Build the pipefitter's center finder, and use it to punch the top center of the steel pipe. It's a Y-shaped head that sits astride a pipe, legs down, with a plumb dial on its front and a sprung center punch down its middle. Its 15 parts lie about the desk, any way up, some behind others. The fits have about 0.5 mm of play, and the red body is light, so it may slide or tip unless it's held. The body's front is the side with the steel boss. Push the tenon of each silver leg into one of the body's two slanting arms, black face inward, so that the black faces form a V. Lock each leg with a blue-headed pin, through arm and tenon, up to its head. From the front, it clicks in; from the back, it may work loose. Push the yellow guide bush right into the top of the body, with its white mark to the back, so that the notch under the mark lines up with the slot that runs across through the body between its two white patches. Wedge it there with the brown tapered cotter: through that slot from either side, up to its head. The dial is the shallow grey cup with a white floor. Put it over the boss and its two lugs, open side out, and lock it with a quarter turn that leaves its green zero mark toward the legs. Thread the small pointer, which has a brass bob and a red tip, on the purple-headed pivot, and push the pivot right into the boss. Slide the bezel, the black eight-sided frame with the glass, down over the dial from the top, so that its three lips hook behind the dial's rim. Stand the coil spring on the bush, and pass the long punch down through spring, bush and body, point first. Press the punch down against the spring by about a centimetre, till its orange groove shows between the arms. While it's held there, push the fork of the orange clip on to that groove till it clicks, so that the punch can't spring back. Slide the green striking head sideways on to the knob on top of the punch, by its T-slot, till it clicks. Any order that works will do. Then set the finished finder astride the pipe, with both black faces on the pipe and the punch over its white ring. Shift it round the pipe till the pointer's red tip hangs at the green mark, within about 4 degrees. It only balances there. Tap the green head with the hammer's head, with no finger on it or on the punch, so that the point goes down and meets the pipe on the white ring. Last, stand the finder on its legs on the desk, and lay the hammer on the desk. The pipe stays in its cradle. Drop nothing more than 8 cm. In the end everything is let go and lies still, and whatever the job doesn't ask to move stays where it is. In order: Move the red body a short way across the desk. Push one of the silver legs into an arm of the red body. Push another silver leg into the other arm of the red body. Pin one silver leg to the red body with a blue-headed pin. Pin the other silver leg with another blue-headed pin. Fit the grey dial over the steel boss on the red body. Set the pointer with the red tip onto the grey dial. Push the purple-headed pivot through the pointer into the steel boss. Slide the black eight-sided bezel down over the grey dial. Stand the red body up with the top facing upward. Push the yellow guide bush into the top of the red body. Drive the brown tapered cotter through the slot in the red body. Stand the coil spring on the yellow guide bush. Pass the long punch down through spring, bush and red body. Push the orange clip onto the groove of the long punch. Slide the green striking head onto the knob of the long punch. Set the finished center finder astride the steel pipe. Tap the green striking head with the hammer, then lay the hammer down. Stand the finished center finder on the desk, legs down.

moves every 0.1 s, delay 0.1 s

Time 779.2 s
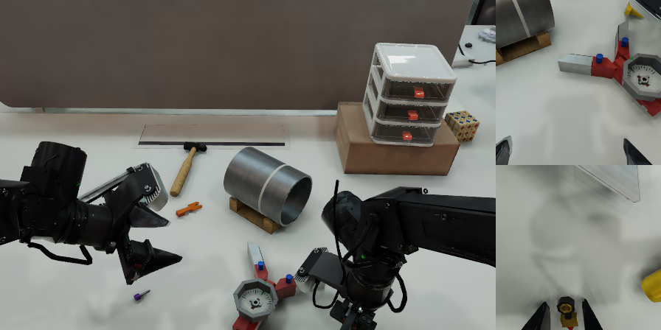C539 R542650333499600501560500580023 L472620351573561532541499409075

R498502500
R499502500
R499502500
R499501500499499501476
R499501500499499501476
R499500500500499500489
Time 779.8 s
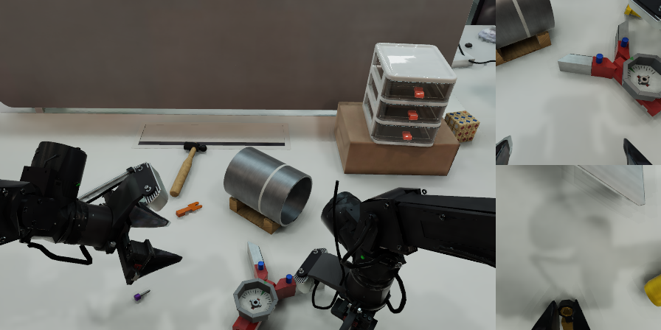C539 R541650333498600500560501580011 L472620351573561532541499409075

R499500500500500500489
R500500501500500500489
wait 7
R500497499 L494500501
R501494499 L487501502500499500500
R495483499500497501490 L480501501
